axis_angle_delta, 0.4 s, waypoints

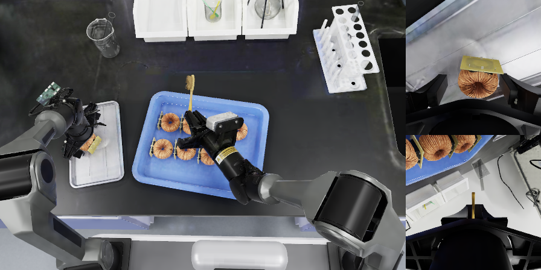R 327 82 145, 80 57 -16, -43 75 51, 4. L 319 399 20, 8 19 -98, -95 30 -2, 78. Camera 2 4 856, 36 7 -93, 2 -100 -7

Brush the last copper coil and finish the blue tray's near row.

right position: 0.0 0.0 0.0; gripper: 0.0
left position: -0.4 0.1 -0.2; rotation: -0.01 1.00 -0.01 1.5; gripper: 7.9
